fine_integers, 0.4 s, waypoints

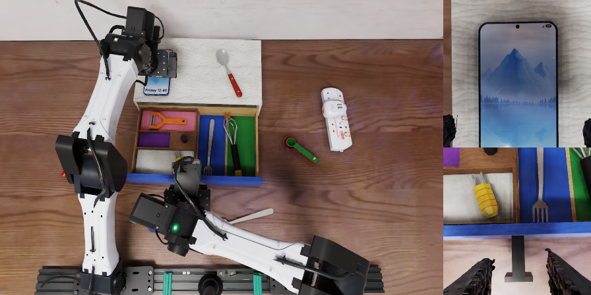R 225 48 127, 60 -2 -80, -3 -100 1, 38. L 571 157 130, 44 -3 -90, -6 -100 1, 92. Camera 75 -21 866, 32 -1 -95, -1 -100 1
22509,4798,12700,29683,-354,9832,3818,57068,15704,13044,30398,-856,7000,9213

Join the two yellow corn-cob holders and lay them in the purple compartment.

27367,8503,13494,31336,2518,5366,3766,55072,24245,13253,29857,-5430,6974,9308
